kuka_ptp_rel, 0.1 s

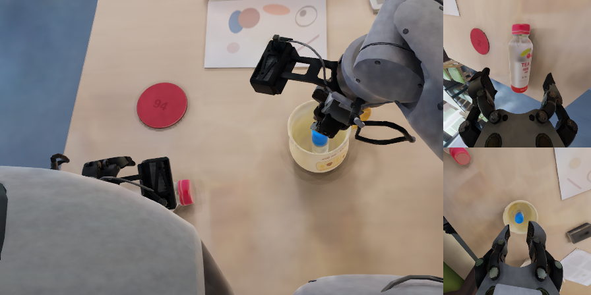R joints -59 -34 54 -111 -33 -31 73, 369 -215 133, 14 33 -93, 93 -36 1, 36. L joints 97 -71 -48 -128 106 -35 -77, 251 75 97, 42 -14 -90, -90 -18 -39, 101. Camera -5 -200 867, 40 16 -90, 6 -99 -14

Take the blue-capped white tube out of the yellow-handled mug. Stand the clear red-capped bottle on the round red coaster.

R: PTP_REL {A1 0.20, A2 -0.03, A3 -0.17, A4 0.19, A5 0.14, A6 -0.14, A7 0.08}
R: GRIP(36.0)
L: PTP_REL {A1 0.80, A2 -0.67, A3 -0.39, A4 -0.04, A5 0.73, A6 -0.51, A7 0.41}
L: GRIP(100.4)
